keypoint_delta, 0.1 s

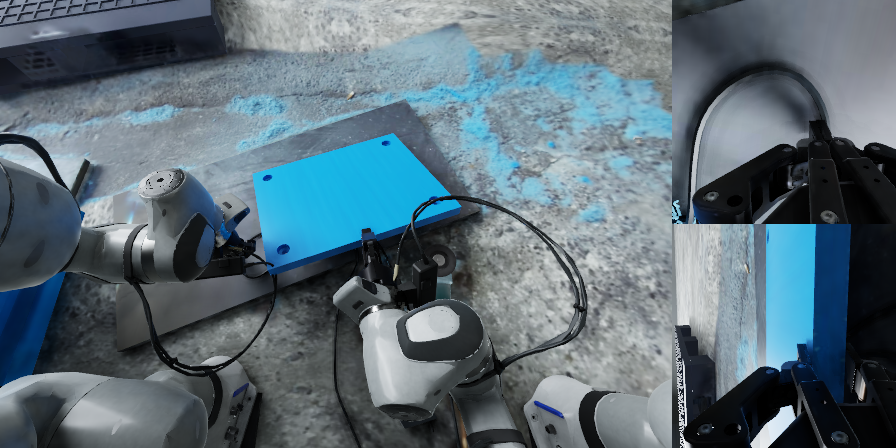R 55 580 225, -6 46 89, 15 88 -45, 28. L -272 688 210, 1 100 -7, -99 1 -11, 0. Camera 728, -3 91 41, 100 3 0

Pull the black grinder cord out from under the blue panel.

R500500500504525487496475513 L497502498500500499500501499
